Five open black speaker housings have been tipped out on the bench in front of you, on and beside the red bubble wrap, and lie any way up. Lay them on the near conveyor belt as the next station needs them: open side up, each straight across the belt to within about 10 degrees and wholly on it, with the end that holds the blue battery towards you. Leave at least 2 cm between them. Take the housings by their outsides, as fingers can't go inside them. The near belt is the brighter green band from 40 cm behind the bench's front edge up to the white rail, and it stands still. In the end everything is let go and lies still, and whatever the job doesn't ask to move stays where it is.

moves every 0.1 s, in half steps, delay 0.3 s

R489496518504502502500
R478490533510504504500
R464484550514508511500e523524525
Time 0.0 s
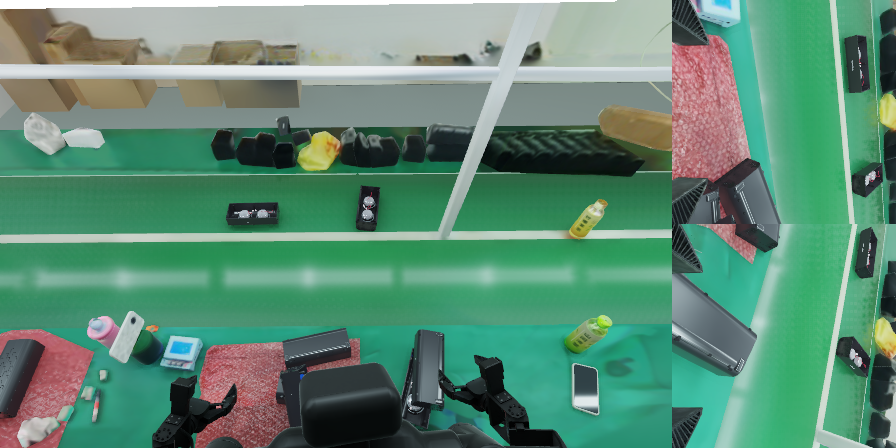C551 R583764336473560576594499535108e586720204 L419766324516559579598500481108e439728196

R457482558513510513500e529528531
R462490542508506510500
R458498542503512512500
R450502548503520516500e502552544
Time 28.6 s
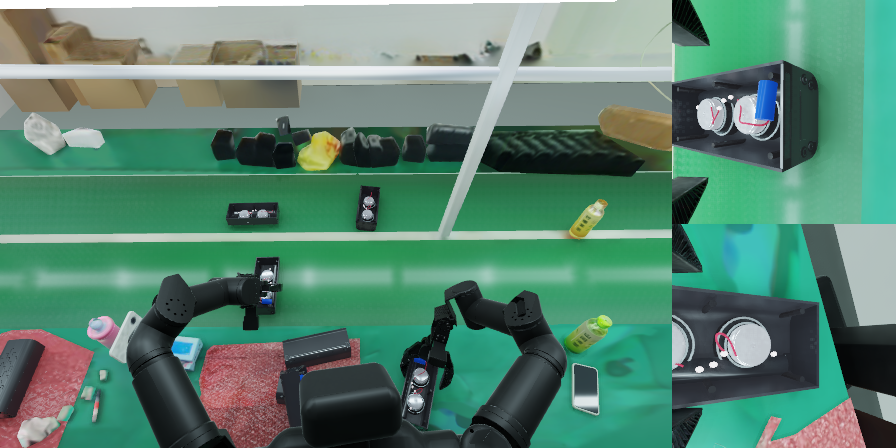C551 R563808328480582446406498533108e610699323 L432796411498585552400500497107e409682321

R498502498500500500460
R498500500500500500460
R500500500500500500460
R500500500500500500460
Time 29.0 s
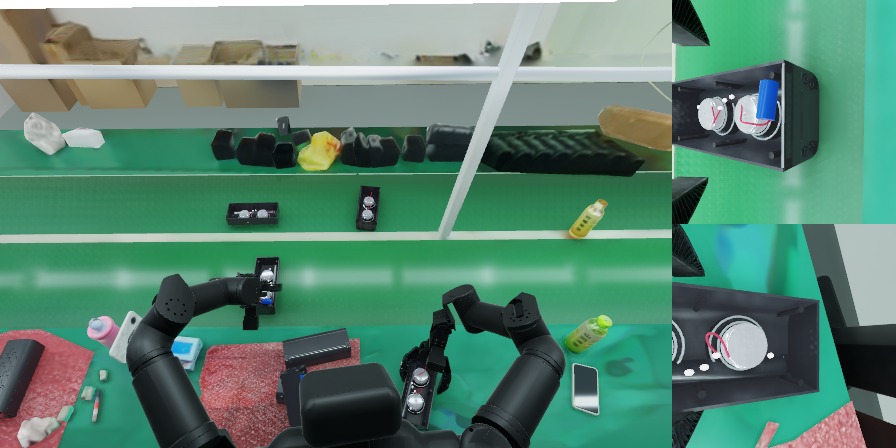C551 R563811326480582446406498533098e609700322 L432795411498585552400500497107e409681321

R500500500500500500460
R500482500
R500466500
R500444502
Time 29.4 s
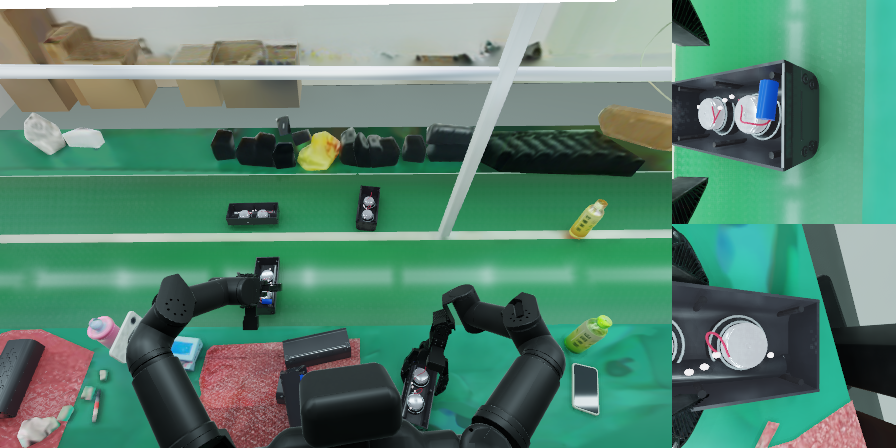C551 R563811326480582446406498533092e610700322 L432795411498585552400500497107e409681321

R500438504
R498444504
R498468504
R500474504
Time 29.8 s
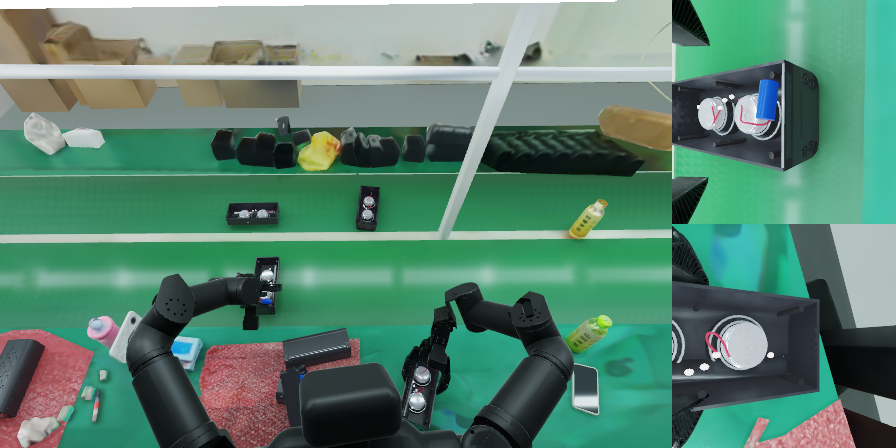C551 R563804325481582446405499532092e612696321 L432795411498585552400500497107e409681321

R502472502
R500470502
R498474502
R498480502
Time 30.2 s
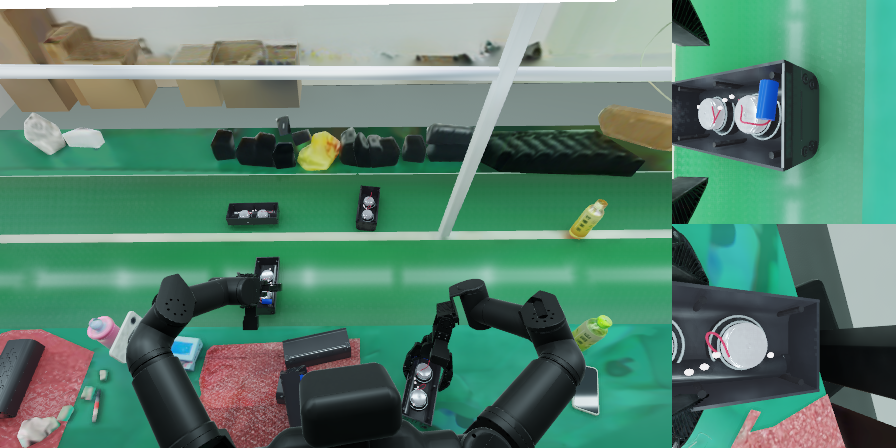C551 R563797325480582446405499532092e615692318 L432795411498585552400500497107e409681321

R500484502
R500486502
R500486502
R500486502
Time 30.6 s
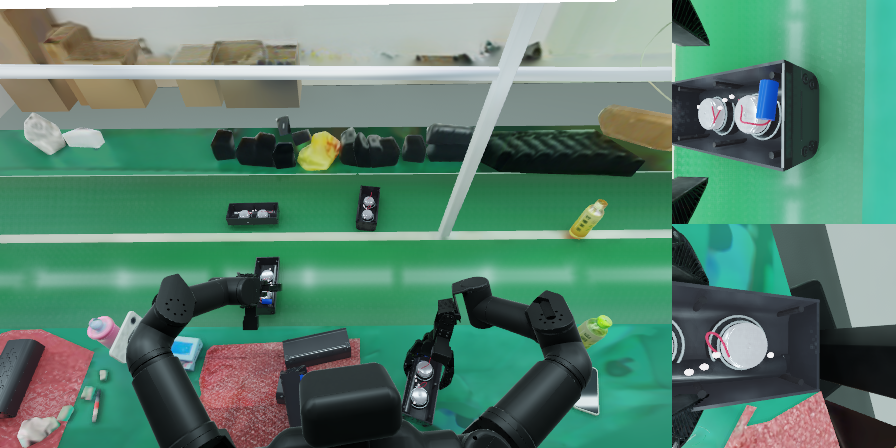C551 R563793325480582446405499532092e617690317 L432795411498585552400500497107e409681321

R500488502
R500490500
R500494500
R500496500
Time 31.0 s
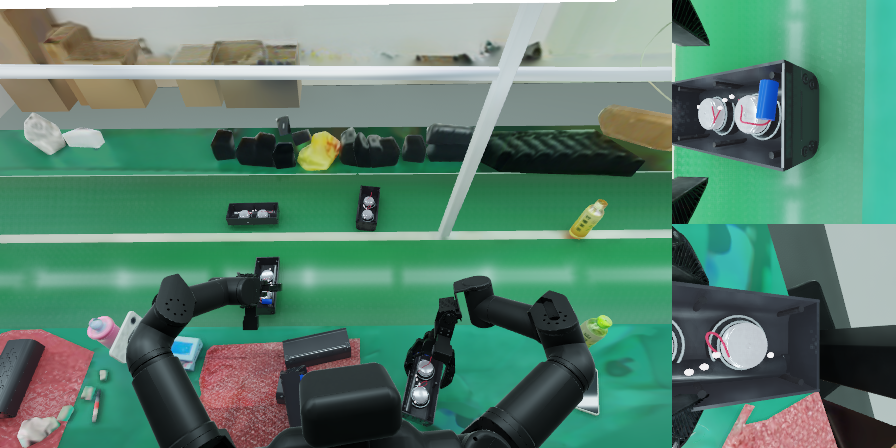C551 R563791326480582446405499533092e618689316 L432795411498585552400500497107e409681321

R498496502
R498496502
hold
hold
hold
